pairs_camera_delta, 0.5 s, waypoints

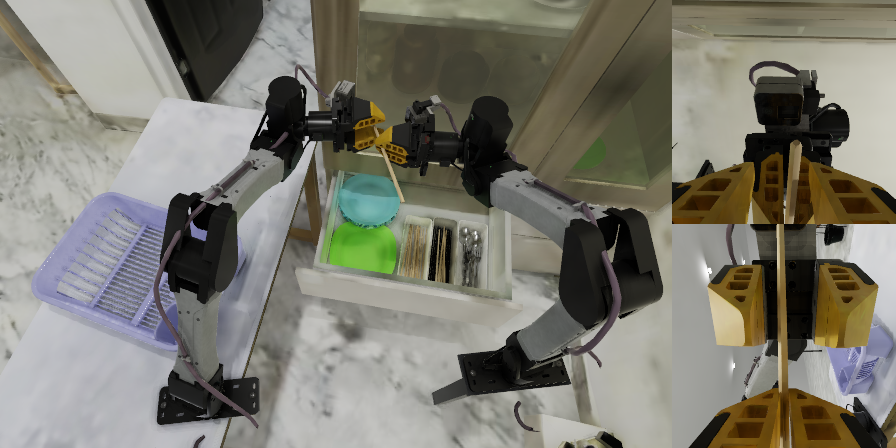R 85 -149 728, -99 -8 8, 3 48 88, 3. L 81 -189 756, 100 -1 -2, -2 -50 -87, 33. Camera 860, -2 -47 -88

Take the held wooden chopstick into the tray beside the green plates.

R: position x=+41 y=+7 z=+14 rotation rx=-0.7 ry=+1.0 rz=+1.2 grip=-3 | L: position x=-49 y=-1 z=+0 rotation rx=-0.2 ry=-0.1 rz=-0.1 grip=+5
